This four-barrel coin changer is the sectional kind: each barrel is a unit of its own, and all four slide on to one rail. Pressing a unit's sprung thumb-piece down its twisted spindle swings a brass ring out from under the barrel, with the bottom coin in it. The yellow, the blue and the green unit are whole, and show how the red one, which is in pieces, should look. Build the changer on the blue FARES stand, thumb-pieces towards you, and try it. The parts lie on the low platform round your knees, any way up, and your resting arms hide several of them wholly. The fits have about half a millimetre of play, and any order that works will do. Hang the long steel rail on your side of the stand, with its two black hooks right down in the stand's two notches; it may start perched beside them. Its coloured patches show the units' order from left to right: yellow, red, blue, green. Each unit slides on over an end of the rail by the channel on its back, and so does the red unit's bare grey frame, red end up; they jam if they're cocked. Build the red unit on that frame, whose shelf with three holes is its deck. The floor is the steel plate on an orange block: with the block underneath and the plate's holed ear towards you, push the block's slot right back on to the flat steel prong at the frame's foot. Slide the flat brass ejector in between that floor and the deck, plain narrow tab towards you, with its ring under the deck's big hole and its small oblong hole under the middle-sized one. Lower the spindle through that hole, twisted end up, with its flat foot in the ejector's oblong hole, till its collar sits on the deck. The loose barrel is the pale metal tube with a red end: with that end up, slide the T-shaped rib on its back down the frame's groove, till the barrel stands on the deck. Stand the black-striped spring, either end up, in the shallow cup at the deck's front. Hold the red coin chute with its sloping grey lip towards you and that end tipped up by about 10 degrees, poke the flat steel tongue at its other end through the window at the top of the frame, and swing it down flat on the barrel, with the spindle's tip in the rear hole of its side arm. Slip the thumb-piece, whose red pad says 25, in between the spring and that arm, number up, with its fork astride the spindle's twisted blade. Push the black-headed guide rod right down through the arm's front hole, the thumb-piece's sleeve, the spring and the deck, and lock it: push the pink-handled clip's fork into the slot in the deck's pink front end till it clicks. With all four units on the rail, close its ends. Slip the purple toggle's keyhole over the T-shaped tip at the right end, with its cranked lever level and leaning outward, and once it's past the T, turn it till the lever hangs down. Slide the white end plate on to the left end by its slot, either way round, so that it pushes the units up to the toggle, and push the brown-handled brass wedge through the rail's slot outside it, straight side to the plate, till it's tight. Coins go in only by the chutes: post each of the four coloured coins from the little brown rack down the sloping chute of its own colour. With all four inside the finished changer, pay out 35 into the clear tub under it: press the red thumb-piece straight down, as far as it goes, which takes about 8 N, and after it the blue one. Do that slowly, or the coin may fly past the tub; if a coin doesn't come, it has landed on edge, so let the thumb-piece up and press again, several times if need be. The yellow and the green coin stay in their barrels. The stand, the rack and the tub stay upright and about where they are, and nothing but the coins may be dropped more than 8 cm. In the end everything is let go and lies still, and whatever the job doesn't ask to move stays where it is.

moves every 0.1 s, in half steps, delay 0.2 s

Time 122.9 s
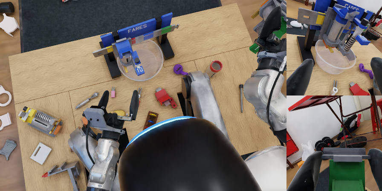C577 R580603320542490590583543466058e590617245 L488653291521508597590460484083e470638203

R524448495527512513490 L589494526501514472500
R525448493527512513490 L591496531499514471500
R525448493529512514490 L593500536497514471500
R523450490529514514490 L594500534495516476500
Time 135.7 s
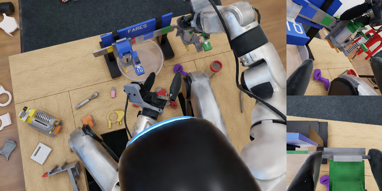C577 R534647343482583553594498534058e562605284 L516652303536503593573436474083e484642218

hold
hold
R493502497499500502490
R486500497498498504490
R483498495500496506490
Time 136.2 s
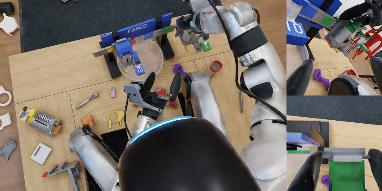C577 R533647342481583553594499535058e562605284 L516652303536503593573436474083e484642218

R483498495500496506490
R478498495500496506490
R478498495497496507490
R474498494497496507490
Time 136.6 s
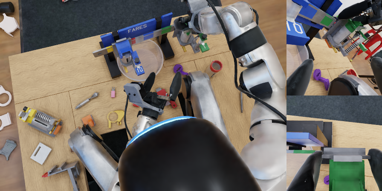C577 R532647342480583553594500535058e562605284 L516652303536503593573436474083e484642218

R469498492497496507490
R465496490500494506490
R467494491500496506490
R474494494
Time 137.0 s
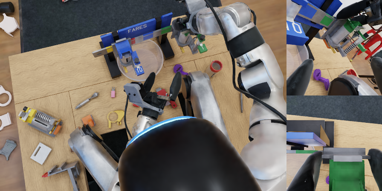C577 R529647341478583551593503536058e561606284 L516652303536503593573436474083e484642218

R473494491
R475494492
R473492491
R471494492500496504490
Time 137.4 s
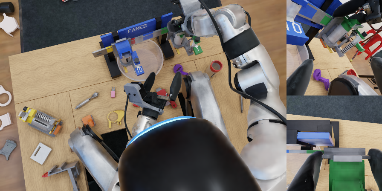C577 R527647340479583552594502535058e559607284 L516652303536503593573436474083e484642218

R476494495500496504490
R481494494500494504490
R483494495500496504490
R484494496500496504490
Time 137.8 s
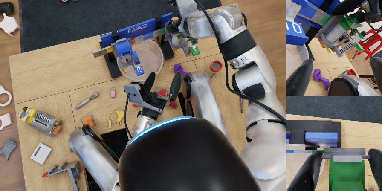C577 R525647339479583552594502535058e559608284 L516652303536503593573436474083e484642218

R484494496498496506490
R484494496498494506490
R484494496498496504490
R484494498500496504490
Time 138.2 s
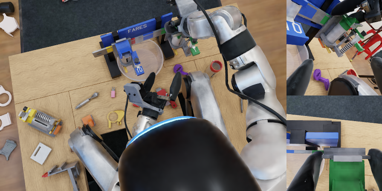C577 R525647339479583552594502535058e559608284 L516652303536503593573436474083e484642218

R484494498500496504490
R484494498500494504490
R481494494500494504490
R473496491498494506490
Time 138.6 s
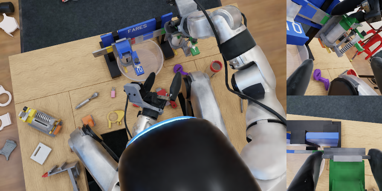C577 R525647339479583552593502535058e558608284 L516652303536503593573436474083e484642218

R470496490498496506490
R471498490498496506490
R471496490498496506490
R468498489498494506490
R465498486498494506490
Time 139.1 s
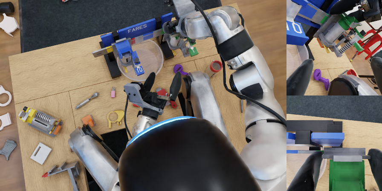C577 R523647339479583552594501535058e557608284 L516652303536503593573436474083e484642218

R470498488498494506490
R469498487498494506490
R467498486498494506490
R463498485498494506490
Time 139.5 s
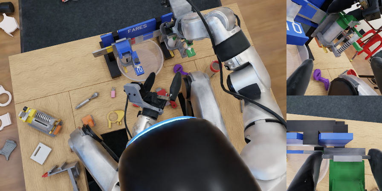C577 R522647338480583552594501535058e556609284 L516652303536503593573436474083e484642218

R469498487498494506490
R469498487497494507490
R467498486497494507490
R463498485497494507490
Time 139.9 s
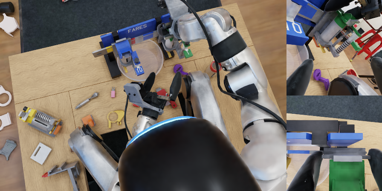C577 R519647337480583552594501535058e555609284 L516652303536503593573436474083e484642218

R465498486500494506490
R465498486499492508490
R463498485497492507490
R463498485497494507490
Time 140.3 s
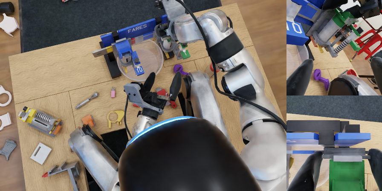C577 R518647337480583552594501535058e554610284 L516652303536503593573436474083e484642218

R465498486497494507490
R467498486497494507490
R463498485497492507490
R459498483497492507490
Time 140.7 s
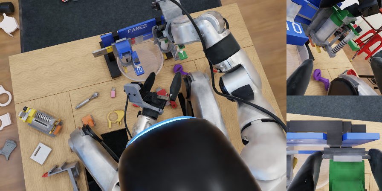C577 R516647336480583552594501534058e553610283 L516652303536503593573436474083e484642218

R459498483497492507490
R456498482496492509490
R452496480496492509490
R449496481496492509490
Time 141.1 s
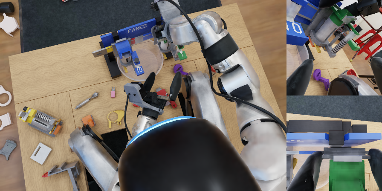C577 R516647336482583553594499533058e552610283 L516652303536503593573436474083e484642218

R449496481498490510490
R500500500500500500490
hold
R491502496
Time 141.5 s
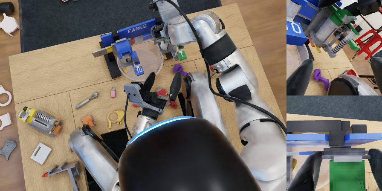C577 R516647336484583553595498532058e551610283 L516652303536503593573436474083e484642218

R493502497
R496502498
R496502498
R490502494
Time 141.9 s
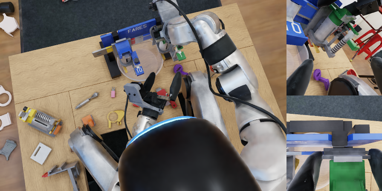C577 R515647336482583552595500533058e551610283 L516652303536503593573436474083e484642218

R484502491499496502490
R480500490498494504490
R481500492498492504490
R480502490497492503490
R475502488496492505490
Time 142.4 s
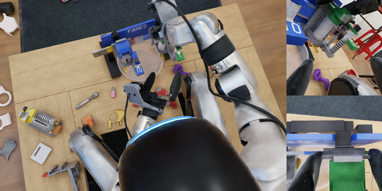C577 R514647335482583552594500533058e551611283 L516652303536503593573436474083e484642218

R471502486498490506490
R471502486498490506490
R467500485498490506490
R464502483498492506490
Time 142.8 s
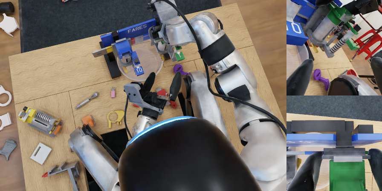C577 R514647335482583552594500534058e550611283 L516652303536503593573436474083e484642218

R460502481498492506490
R464500483498492506490
R464500483497492507490
R462502482495492507490
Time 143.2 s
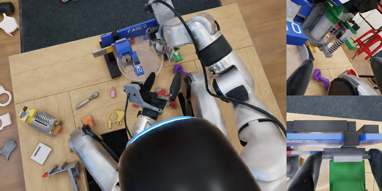C577 R512647334482583552594499534058e549611283 L516652303536503593573436474083e484642218

R460500481495492507490
R464502483496492505490
R464502483498492506490
R462502482498492506490
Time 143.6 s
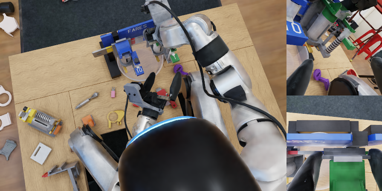C577 R509647333481583552594500534058e548611283 L516652303536503593573436474083e484642218

R460500481498492506490
R464502483498492506490
R469502485498492506490
R473500487498492506490
